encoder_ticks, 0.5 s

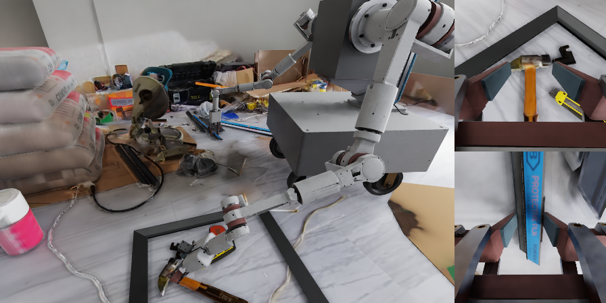R joints 131 -68 -96 -37 19 75 50, 546 -544 22, 5 -5 -100, -90 -43 -3, 42. L joints -108 -67 98 -55 -57 42 51, 680 546 76, 58 -29 -76, -44 -90 0, 66. Camera 551 992 733, -6 -87 -49, -100 6 0
3537,1278,958,1632,2264,2903,2621,42,814,1283,3163,1424,1401,2531,2628,66

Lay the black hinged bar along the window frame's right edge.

3529,1285,961,1578,2266,2947,2636,0,813,1282,3163,1430,1401,2530,2628,66
